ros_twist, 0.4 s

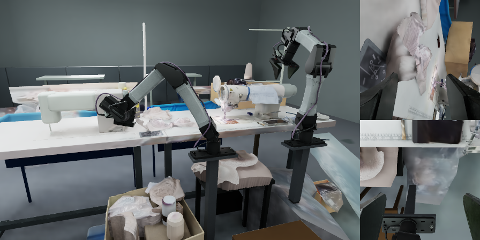R 275 -294 318, 49 0 -87, 2 -100 1, 87. L 331 570 116, 94 -21 -27, 22 -24 95, 54. Camera -827 626 438, 92 -25 -29, -26 -97 0

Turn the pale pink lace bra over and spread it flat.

right_twist: {linear: {x: 0.000, y: 0.000, z: 0.000}, angular: {x: 0.00, y: 0.00, z: 0.00}}
right_gripper: {position: 0.087}
left_twist: {linear: {x: -0.023, y: -0.014, z: 0.082}, angular: {x: 0.64, y: -0.15, z: -0.14}}
left_gripper: {position: 0.061}
